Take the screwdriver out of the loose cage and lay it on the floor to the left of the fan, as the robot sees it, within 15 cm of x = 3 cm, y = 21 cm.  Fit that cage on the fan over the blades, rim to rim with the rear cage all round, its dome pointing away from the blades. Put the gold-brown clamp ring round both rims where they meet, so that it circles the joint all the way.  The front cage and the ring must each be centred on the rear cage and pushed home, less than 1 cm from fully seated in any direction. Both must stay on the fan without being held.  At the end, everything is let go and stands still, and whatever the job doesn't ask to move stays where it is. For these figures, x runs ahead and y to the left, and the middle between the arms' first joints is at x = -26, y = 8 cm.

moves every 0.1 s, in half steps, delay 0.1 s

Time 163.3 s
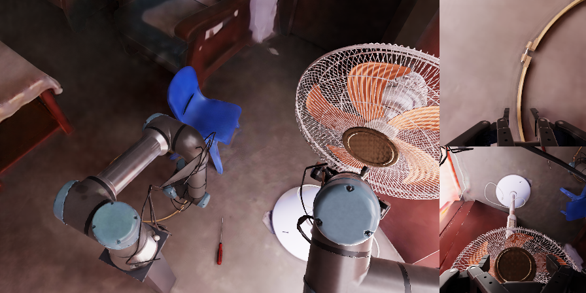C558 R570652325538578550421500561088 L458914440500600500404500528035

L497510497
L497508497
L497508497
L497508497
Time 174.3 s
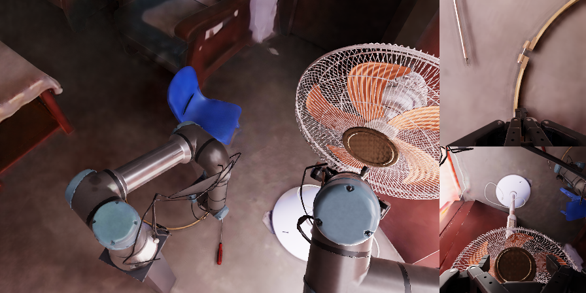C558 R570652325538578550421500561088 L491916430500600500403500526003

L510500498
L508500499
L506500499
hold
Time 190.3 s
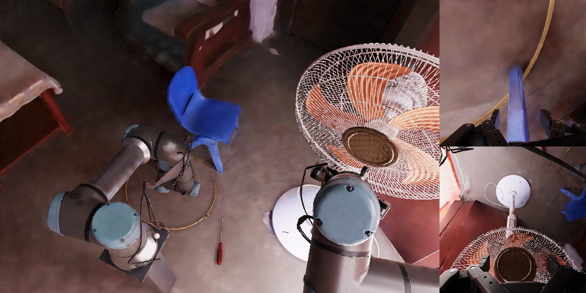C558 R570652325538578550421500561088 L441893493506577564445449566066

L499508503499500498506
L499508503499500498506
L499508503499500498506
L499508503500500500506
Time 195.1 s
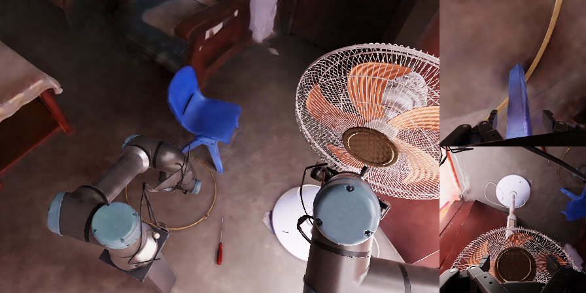C558 R570652325538578550421500561088 L441902500506576564445449566072

L500510504
L499510503
L499508503
L499506503
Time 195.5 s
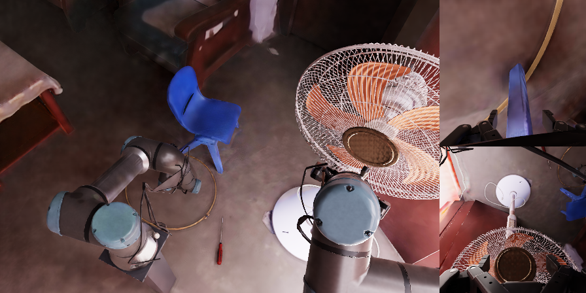C558 R570652325538578550421500561088 L442903501506576564445449566072

L499506503
L499508503
L499508503
L499508503
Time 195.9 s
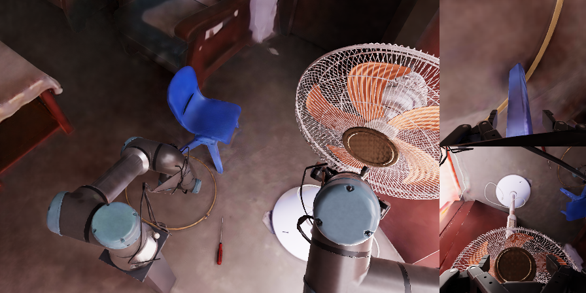C558 R570652325538578550421500561088 L442903502506576564445449566072

L499508503
L499508503
L499508503
L499508503
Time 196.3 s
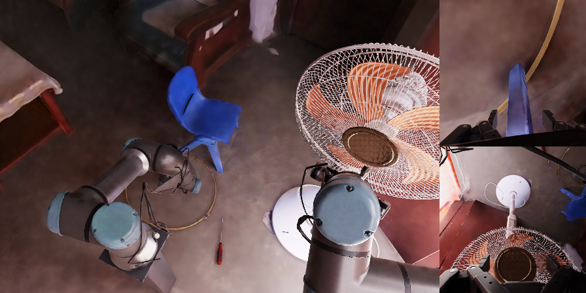C558 R570652325538578550421500561088 L442904502506576564445449566072

L499508503
L498506501
L498504501
L497504499
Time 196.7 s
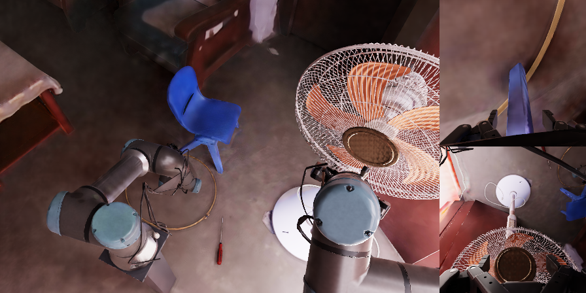C558 R570652325538578550421500561088 L442905503506576564445449566072

hold
hold
hold
L499502498499500498484
L501502497499500498484
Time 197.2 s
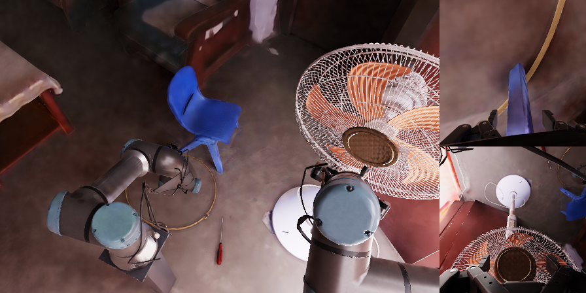C558 R570652325538578550421500561088 L442905503506576564445449566072

L501502497499500498469
L501502497500500500469
L499502498500500500479
L499502498500500500484
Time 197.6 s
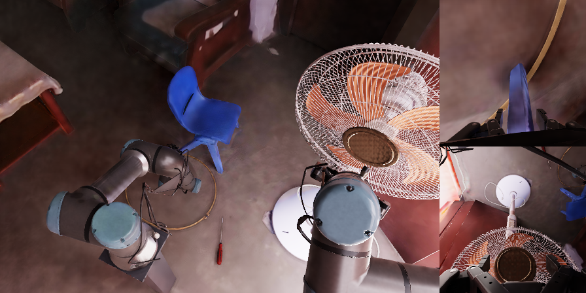C558 R570652325538578550421500561088 L442905502507577564445450566051

L500500500500500500494
hold
hold
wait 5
L500500500500500500485
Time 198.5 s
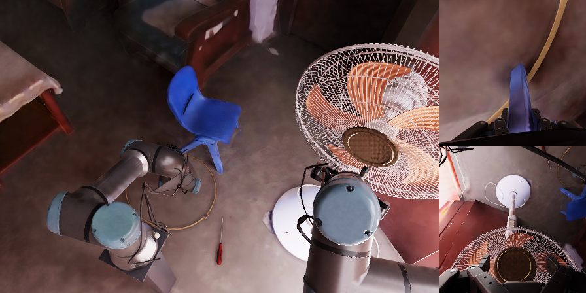C558 R570652325538578550421500561088 L442905502507577564445450566040

L500500500500500500485
L500500500500500500485
hold
L502500499500500500488
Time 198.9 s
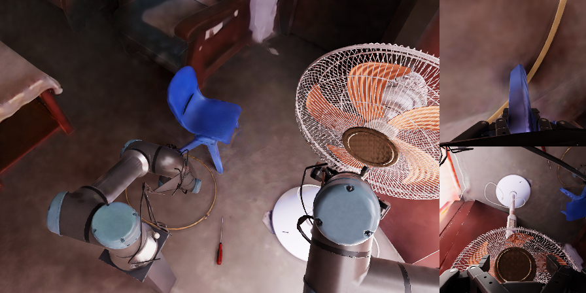C558 R570652325538578550421500561088 L441905502507576564445449566038

L502500499500500500488
L502500499500500500488
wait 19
R500504504
R498512521497500503500
R493528543496500506500
R486548572493498510500
R477572602490498513500
R466600626488496516500
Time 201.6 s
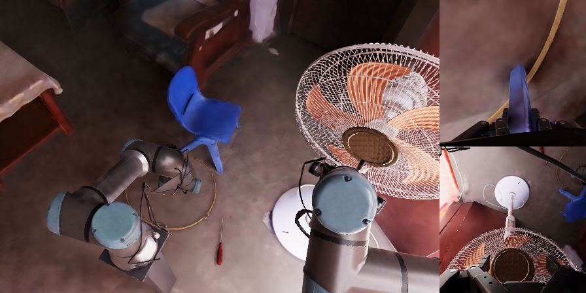C558 R570655329537579549421499561088 L442905502507576564445449566038

R455628645484496518500
R441660657481496521500
R424692660477496523500
R436658622482498519500
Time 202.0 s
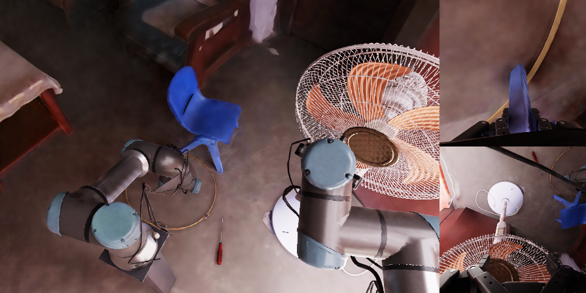C558 R565669346530584545420497560088 L442905502507576564445449566038

R424684615479498518500
R411710605478498519500
R426674579482500514500
R409708571479500516500
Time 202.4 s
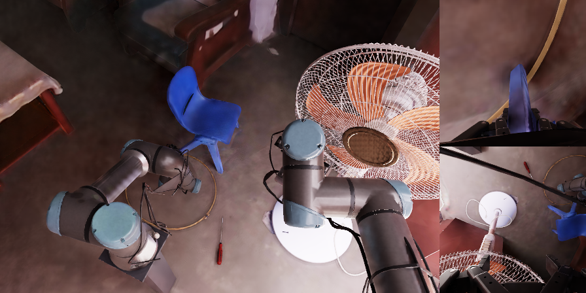C558 R556691362522590537420495559088 L442905502507576564445449566038

R395740555477500517500
R414696538480500513500
R402730521478500514500
R394756497473502514500
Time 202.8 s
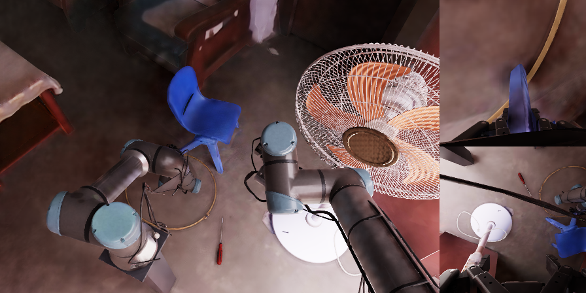C558 R545716369516594529420495560088 L442905502507576564445449566038

R414708492478502510500
R405734468474502511500
R402750441472502510500
R423700444477502508500
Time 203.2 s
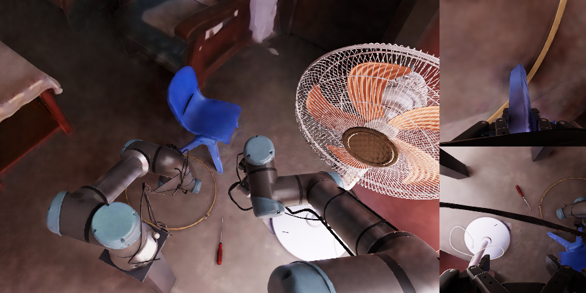C558 R534743369512597520420497560088 L442905502507576564445449566038

R419718420475504507500
R423726396474504505500
R441678412480504504500
R442688390477504503500
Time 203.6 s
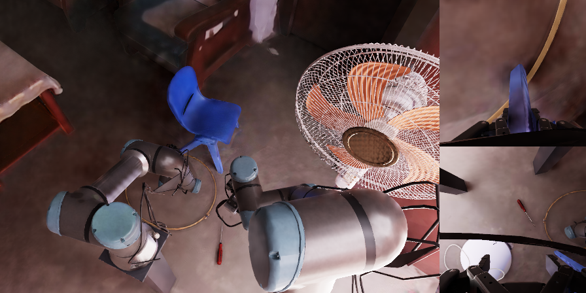C558 R523770361509599509421501562088 L442905502507576564445449566038

R449686374477504502500
R451690355475504502500
R458684346474504501500
R468664348476504500500
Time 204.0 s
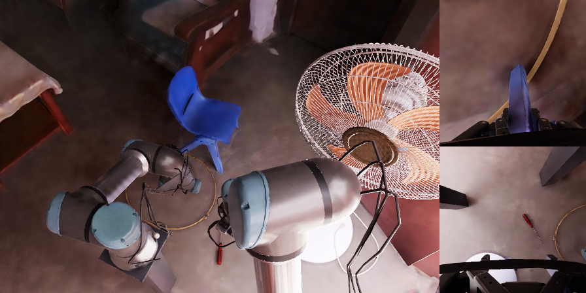C558 R517793347508600500422506562088 L442905502507576564445449566038

R478638361479504498500
R486608384484504498500
R492576412488502499500
R496548443493502499500
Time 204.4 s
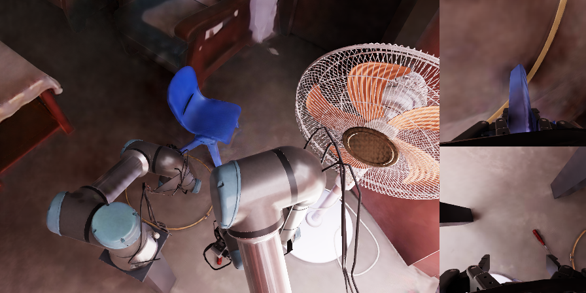C558 R514810330508599491423512563088 L442905502507576564445449566038

R498526466
R500514480
R500506489
R499504494
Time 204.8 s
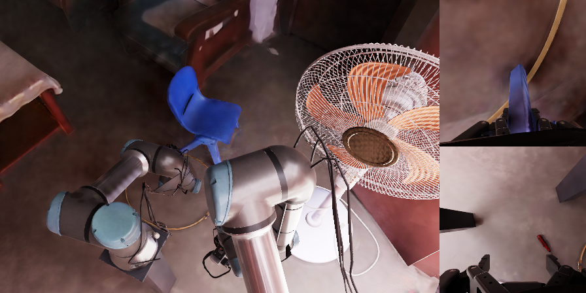C558 R513814325508599489424514563088 L442905502507576564445449566038

R500502496
hold
R498504501
R493514514
R482528534501502502500
R469544559503506501500
R458564582503508501500
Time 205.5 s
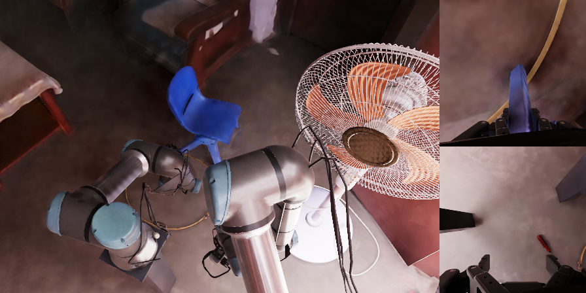C558 R512816326508599488424514563088 L442905502507576564445449566038

R446582605505510502500
R432602624505512502500
R424620639507514501500
R413636650507516501500
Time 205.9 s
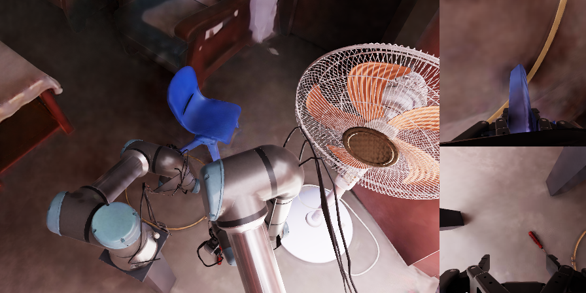C558 R506825338507599490426512567088 L442905502507576564445449566038

R408650657508518503500
R399662658508520503500
R397670657508520503500
R394678652511520504500
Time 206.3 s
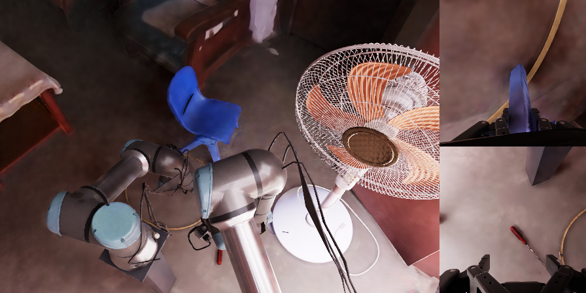C558 R494845359505600493432508573088 L442905502507576564445449566038

R395682643511522504500
R396684631511522504500
R400684619509522505500
R404680604509522505500
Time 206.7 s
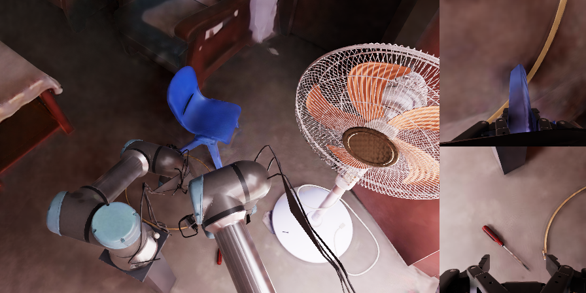C558 R483864375504600497438505578088 L442905502507576564445449566038

R408674589507522506500
R415666575507520506500
R424656560507520506500
R431644546507518506500
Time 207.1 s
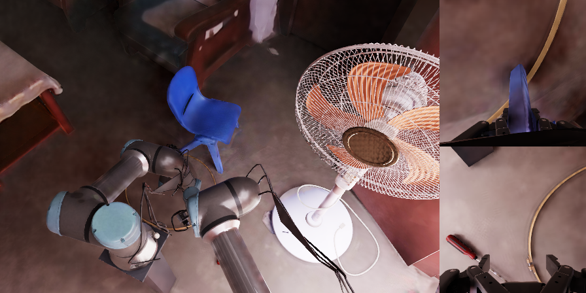C558 R472885387501600500445501584088 L442905502507576564445449566038

R440630533507516506500
R449614523506516504500
R458598514504514505500
R466580508503512503500
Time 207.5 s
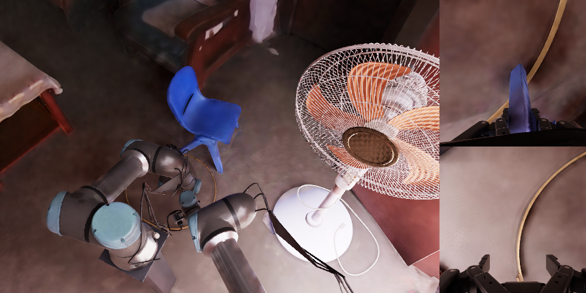C558 R464901392499600503451497587088 L442905502507576564445449566038

R473562503503510503500
R481544502501506502500
R488528499
R493518499
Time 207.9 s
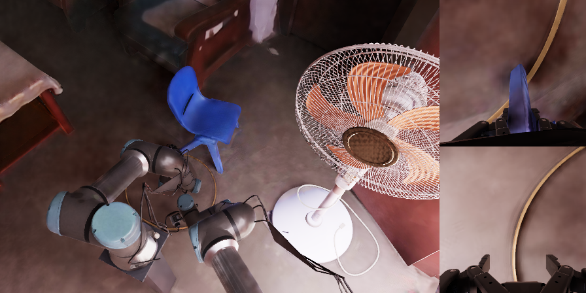C558 R461909393498600504455495589088 L442905502507576564445449566038

R497510497
R499506498
R499504498
hold
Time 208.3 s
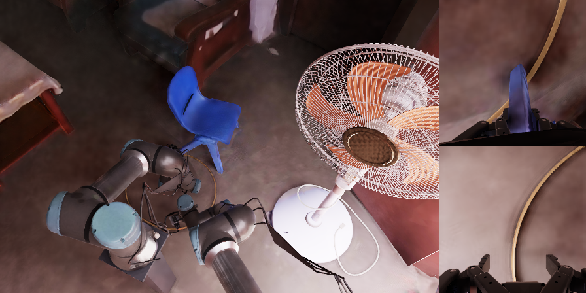C558 R460910393498600504456495590088 L442905502507576564445449566038

hold
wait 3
R501504497500500500460
R501504497500500500460
R501506497500500500460
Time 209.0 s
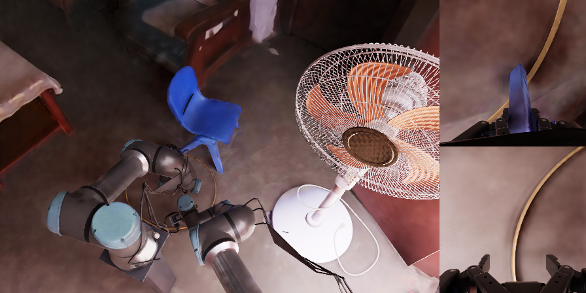C558 R460911393498600504456495590088 L442905502507576564445449566038

R501506497
R500506500501500502460
R500506500501500502470
R500506500501500502484
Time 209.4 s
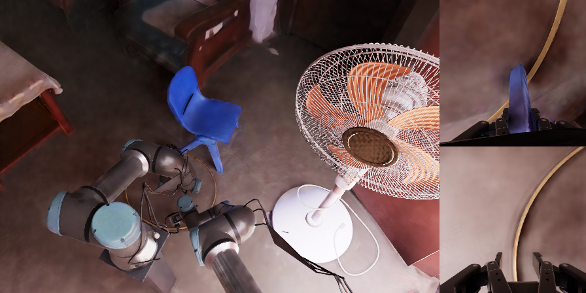C558 R460911392498600504456495590049 L442905502507576564445449566038

R500506500502500499488
R502508499502500499492
R502506499
R502506499
